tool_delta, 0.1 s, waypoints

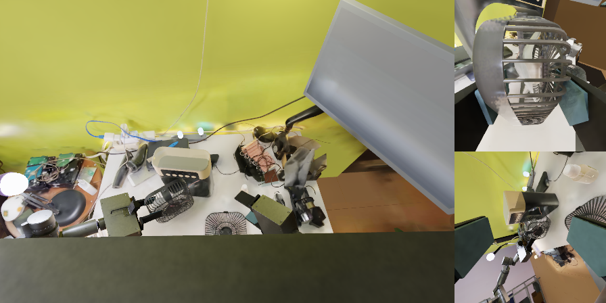R 48 584 185, -64 47 61, 34 88 -33, 82. L -252 719 228, 82 37 44, 52 -13 -85, 52. Base. Camera 836, -1 85 53, 100 1 0

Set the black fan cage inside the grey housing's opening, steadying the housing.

R500500500500499501501 L500503500502500503484 B500500500
